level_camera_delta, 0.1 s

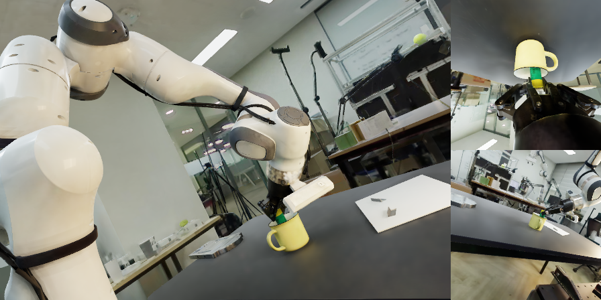R 79 176 846, -29 64 71, -92 0 -38, 30. Camera 286, 3 -7 100, 90 44 0

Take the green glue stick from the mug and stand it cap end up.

R497464500499500500470
